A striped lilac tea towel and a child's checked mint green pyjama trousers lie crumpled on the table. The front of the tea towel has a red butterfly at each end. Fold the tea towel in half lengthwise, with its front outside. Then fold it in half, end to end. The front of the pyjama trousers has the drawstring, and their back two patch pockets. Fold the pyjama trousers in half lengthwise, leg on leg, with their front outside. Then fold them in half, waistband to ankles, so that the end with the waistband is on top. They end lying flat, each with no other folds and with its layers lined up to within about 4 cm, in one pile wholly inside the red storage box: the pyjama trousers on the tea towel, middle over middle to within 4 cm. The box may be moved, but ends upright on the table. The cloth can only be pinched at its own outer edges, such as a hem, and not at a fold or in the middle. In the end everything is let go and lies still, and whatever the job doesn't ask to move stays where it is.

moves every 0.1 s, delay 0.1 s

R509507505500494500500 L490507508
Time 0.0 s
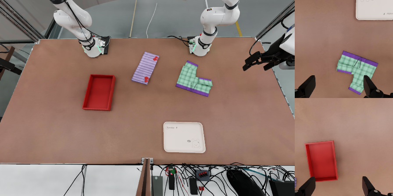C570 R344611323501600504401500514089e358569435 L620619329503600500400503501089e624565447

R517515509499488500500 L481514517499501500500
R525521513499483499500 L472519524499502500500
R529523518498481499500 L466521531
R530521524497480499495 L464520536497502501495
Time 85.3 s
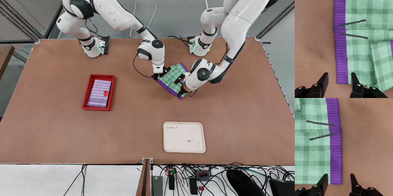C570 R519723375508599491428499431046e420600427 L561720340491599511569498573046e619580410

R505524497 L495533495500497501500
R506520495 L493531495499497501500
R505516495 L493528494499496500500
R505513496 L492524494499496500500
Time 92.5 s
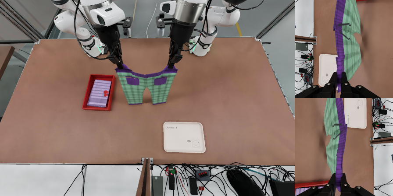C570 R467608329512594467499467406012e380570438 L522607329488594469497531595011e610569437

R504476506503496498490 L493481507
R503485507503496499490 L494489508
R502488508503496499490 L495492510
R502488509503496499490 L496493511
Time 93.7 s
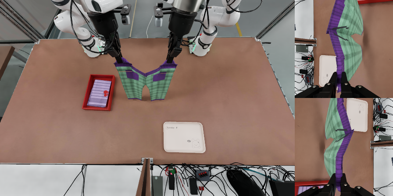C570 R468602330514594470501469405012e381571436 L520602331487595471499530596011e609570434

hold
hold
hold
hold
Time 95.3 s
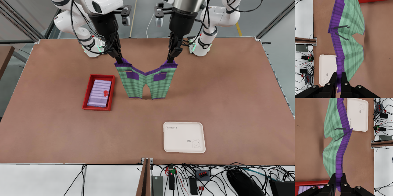C570 R468602330514594470502469405012e381571436 L520603331487595471499530596011e609570435

hold
hold
hold
hold
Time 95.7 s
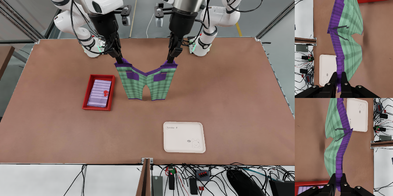C570 R468602330514594470502469405012e381571436 L520603331487595470499530595011e609570435

hold
hold
hold
hold
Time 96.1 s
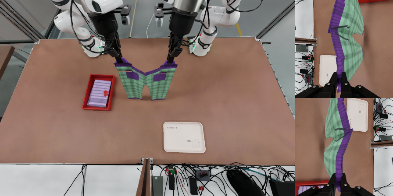C570 R468602330514594470502469405012e381571437 L520602331487595470499530595011e609570435

hold
hold
hold
hold
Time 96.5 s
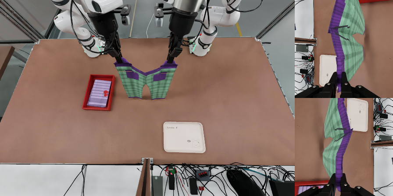C570 R468602330514594470502469405012e381571437 L520602331487595470499530595011e609570435

hold
hold
hold
hold
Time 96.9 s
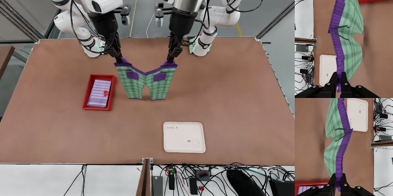C570 R468602330514594470502469405012e381571437 L520602331487595470499530595011e609570435

hold
hold
hold
hold
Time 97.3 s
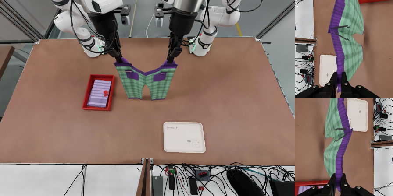C570 R468602330514594470501469405012e381571437 L520602331487595470499530595011e609570435

hold
hold
hold
hold
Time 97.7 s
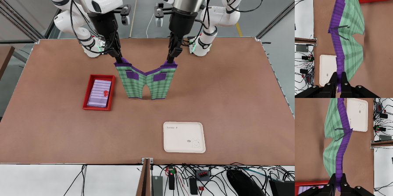C570 R468602330514594470501469405012e381571437 L520602331487595470499530595011e609570435

hold
hold
hold
hold
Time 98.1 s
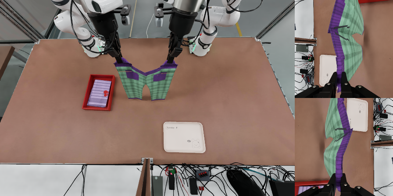C570 R468602330514594470501469405012e381571437 L520602331487595470499530595011e609570435

hold
hold
hold
hold
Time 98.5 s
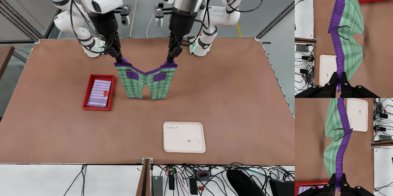C570 R468602330514594470501469405012e381571437 L520602331487595470499530595011e609570435

hold
hold
hold
hold
hold
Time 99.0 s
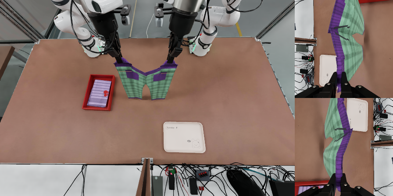C570 R468602330514594470501469405012e381571437 L520602331487595470499530595011e609569436

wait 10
R499504507 L502504508499500500490
R498509514 L504508516498500501490
R498518526 L505515527
R497524538 L510521537
R496532542 L513528538498499498490
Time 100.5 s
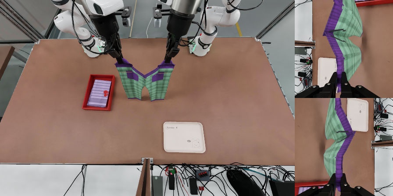C570 R468606333514594470501469405012e379570439 L517606335484594471499529596011e610568440

R494537542 L514535536498499497490
R492539535 L515537529498499498490
R492539530 L514537523498499498490
R492531535 L513529528
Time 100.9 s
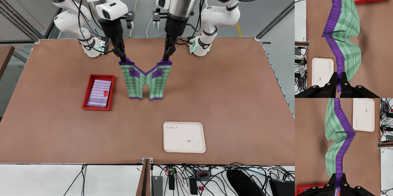C570 R469617342515594470501470405012e375567447 L518617344485594471500530595011e612566450

R493523542 L511521536
R494519548 L509517544
R493519551 L508517548497499499490
R492524549 L508522548497499499490
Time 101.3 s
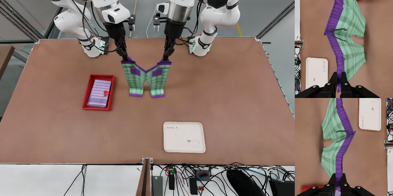C570 R469624353514595471501470405012e370566453 L519625354485595471501529596011e614565458

R491529545 L508527545497498499490
R491531542 L508530542498497499490
R492531540 L507530540498497499490
R493530540 L506529539498497500490
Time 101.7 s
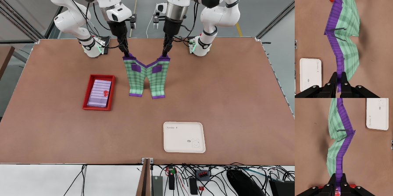C570 R468633364514595471501470404012e366565460 L519634365485595471502530595011e616566468

R493528540 L505528539498497500490
R493527540 L505528539498496500490
R492527539 L505527540498496500490
R492526539 L505527540498496500490
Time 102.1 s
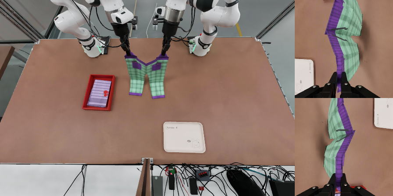C570 R468644376514595471501471404012e363565465 L519644377486595471502529596011e619566475

R492526538 L505526539498497500490
R493526538 L505526539497497500490
R493526538 L505526538497497500490
R493526538 L505526538497497500490
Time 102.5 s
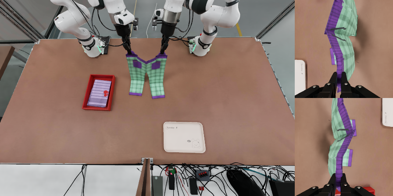C570 R468653387514595471501471404012e360565469 L519654387486595471502529596011e620567480

R493525538 L506526538498497500490
R493524537 L506525537498497500490
R493521534 L505522534497497500490
R494515527 L505517527497497501490
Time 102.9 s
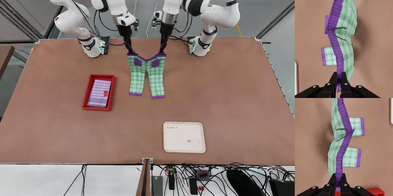C570 R468661396514595471501470404012e359566472 L519661396486595472502529596011e622568483

R494512523 L505513523497497501490
R495508519 L505510519498497501490
R495507517 L504508517498497500490
R495505515 L504506516498497500490
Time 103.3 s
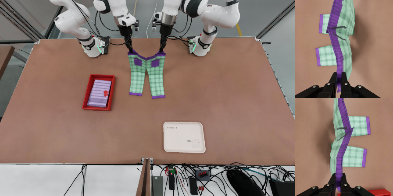C570 R467666401514595471501470405012e358566473 L520666401486595471502529596011e623569485

R495503514 L503504514497497500490
R496502513 L503503513497497501490
R496500511 L503502512497497501490
R496496511 L503498512497497501490
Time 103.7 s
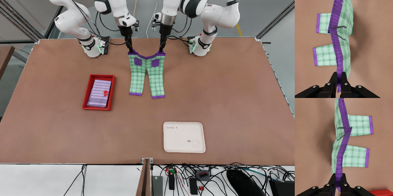C570 R467669404513595471501470405012e358566474 L520669404486595471501529596011e623569486

R496493512 L504494513498497500490
R496492510 L503493511498498500490
R496492509 L504494509498498500490
R495494508 L505495508498497500490
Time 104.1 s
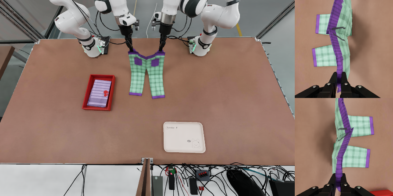C570 R468668405514594470501470405012e357566474 L519668405485594471502530595011e624570487

R495495507 L506496507498497500490
R494496507 L506497507498497499490
R495496507 L506497507498497499490
R495496506 L505497506
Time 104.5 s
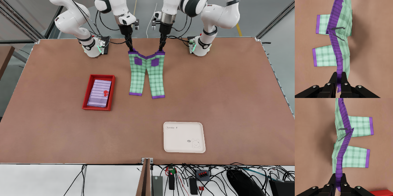C570 R467668405514594470502469405012e356566475 L519668406485594470500530595011e625570488

R496497505 L504497504
R497498503 L503498501
R498499501
hold
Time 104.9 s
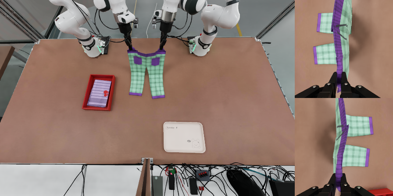C570 R466666407514594469501469405012e355567477 L521667407487594468499532595011e626571490

L499502499
L499501499
L499501499
L498501499
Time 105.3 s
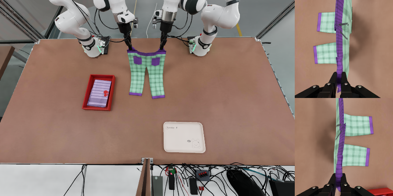C570 R466666407514594469501469405012e354567477 L521667407487594468499532595011e626571491

L498501499
L498501499
L498501499
L498501499
R502513508499499500490 L497512508499500500490
R502524517498499500490 L495523517498500500490
R503532527496500500490 L495531526496501500490
R503535532495500499490 L496533530495501501490
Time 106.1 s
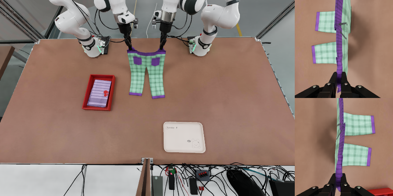C570 R465671411514594469502468405012e355567478 L520671412488594467499533594010e625571492

R503535530493500499490 L498534529494501501490
R503534526493500499490 L499533527494501501490
R503534524493500499490 L500532525494501501490
R503534522493499499490 L500531524494501501490
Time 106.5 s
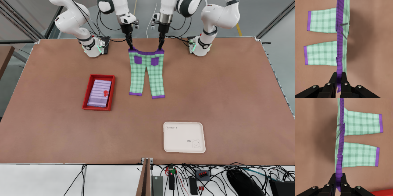C570 R465681421513592464501464407012e356568480 L520682422488592464499537593010e624573494

R504535522494499499490 L500531523494501501490
R505536523495499498490 L499532522493501501490
R506537524495499498490 L498532521493501501490
R506538525496499499490 L498533521494501501490
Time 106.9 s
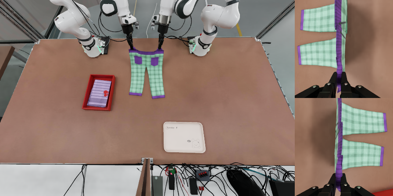C570 R465690429514590458501457410012e360568483 L520692431488590458499542591010e623574498

R506538527496499499490 L498533522494501501490
R507538528497499499490 L498532522495501501490
R507538529497499498490 L497532522495501501490
R507538531498499498490 L497532522495501502490
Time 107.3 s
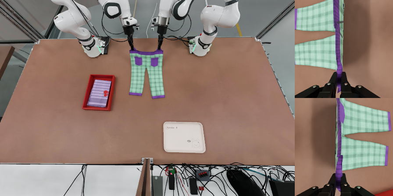C570 R464702437513586451501450413012e367569485 L520703440488588454499546589010e618577502

R508537532499499498490 L496532522495501502490
R510536534499498498490 L496530522494501501490
R512534535500498498490 L494529521493501501490
R513533536500498498490e535508501 L492527519492502502490
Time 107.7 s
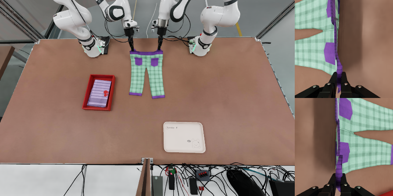C570 R463712444512584446501446416012e375571486 L522713449489587453499548588010e614580505

R513532536e531513513 L491526517491502502490
R513531536500498497490 L491527516491502503490
R513530534500498497490 L491527517492501503490
R513530531499499496490 L490529518494501503490
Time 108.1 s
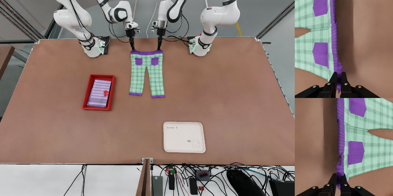C570 R463722454511584447502447415012e383574490 L522723457489585449500551586010e610585511

R513523521498499496534 L490519510495501503535
R509518513499499496534 L489510502496501503535
R508512508500499496534 L489503496497500503535
R509506505501499496523 L490500495498500503522
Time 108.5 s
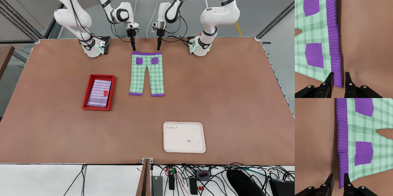C570 R463726458512582445502444417036e386578496 L522728461488583446501554584037e608590515

R509503505502499497510 L492500495499500503508
R509502506502499497500 L492500496
R507502505 L493500496
R505502504 L495500497
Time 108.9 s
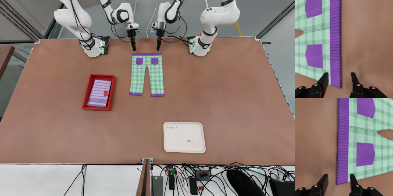C570 R465727459514583446502446416046e386579498 L520728460487583446499554584045e608591516

R504501502 L497500498
R504500500
R503499499
R503499499
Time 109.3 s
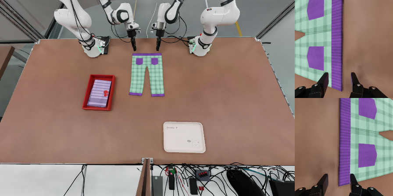C570 R465727459515583446502445416046e386579498 L519728459486582445499556583045e608592518

R502483506 L501483507
R500466512 L501466513
R497451512506500500500 L504451514506500499500
R490444515514500502500 L509444514513501498500
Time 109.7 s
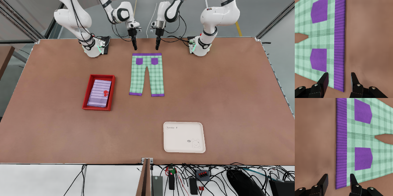C570 R470720459519580443500442419046e382577496 L516721460484581444497556583045e613589516

R480447513524501505500 L516445510521501496500
R469455509530500509500e436469438 L525453505527501493500
R464474507527499511500e449480455 L530479503523500491500
R467485507521498510500e459488470 L531504505518500490500
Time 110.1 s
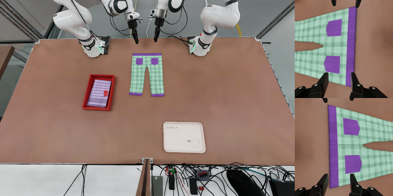C570 R471703461519588457497457410046e370569484 L514698462480589459496541591045e625579505

R472493508515497508500e470492480 L527519506511500491500
R474502505508497506500 L522519505505501492500
R474511499502498506500 L518515502503501494500
R473516496500499507500 L516513501502501494500
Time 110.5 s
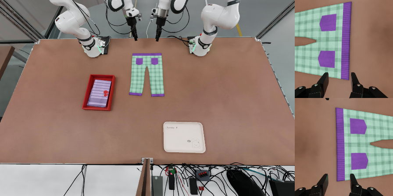C570 R471698464520592467498466406046e364567480 L517700463483592464497536593045e626574497

R473517494500499507500 L514511501502501495500
R474518494500499507500 L509508501502501496500
R478515494499499506500 L505504501
R485509496499499504500
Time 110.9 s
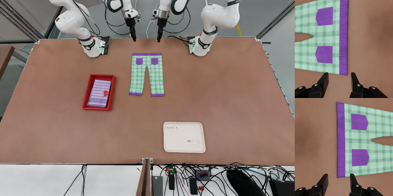C570 R466702463516593467500466406046e363567480 L521703463486593466499534594045e625573496

R493504499
L499499499
L498498499
L498498499
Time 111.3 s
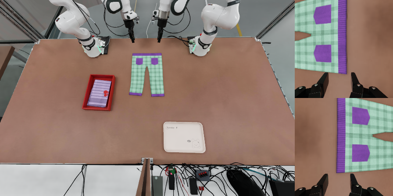C570 R464703462515593466501466406046e363567479 L521703463487593467500534594045e625573494

R501498500 L498498499
R502498500 L498498499
R502498500 L498498499
R502498500 L498498499
R502499500 L498498499
L499498499
